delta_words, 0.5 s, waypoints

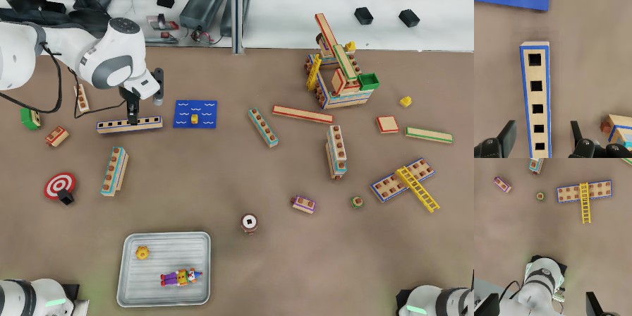R 536 363 213, -6 99 -12, 92 10 38, 87. L -342 815 574, -23 97 -7, 13 -4 -99, 58. Camera 904, 0 89 45, 100 -1 0

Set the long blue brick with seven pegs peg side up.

R right 0 tipaway 0 L left 2 up 5 away 9 tipaway 2 tipleft 1 close 1
